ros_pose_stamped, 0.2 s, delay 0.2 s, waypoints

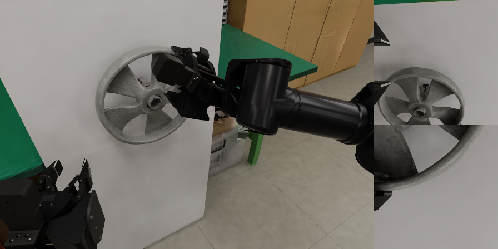R 693 -289 283, 98 -19 6, -15 -50 85, 15. L 612 39 161, 82 -58 0, -58 -82 0, 49. Camera 189 81 559, 60 -49 -63, -63 -78 0
right_pose: {position: {x: 0.6931, y: -0.2887, z: 0.2835}, orientation: {x: 0.626, y: 0.279, z: 0.598, w: 0.416}}
right_gripper: {position: 0.0146}
left_pose: {position: {x: 0.6117, y: 0.0387, z: 0.1609}, orientation: {x: 0.674, y: -0.216, z: 0.673, w: 0.214}}
left_gripper: {position: 0.0493}

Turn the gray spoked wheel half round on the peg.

right_pose: {position: {x: 0.6977, y: -0.2477, z: 0.3030}, orientation: {x: 0.564, y: 0.374, z: 0.541, w: 0.500}}
right_gripper: {position: 0.0010}
left_pose: {position: {x: 0.6117, y: 0.0387, z: 0.1593}, orientation: {x: 0.676, y: -0.216, z: 0.672, w: 0.213}}
left_gripper: {position: 0.0500}
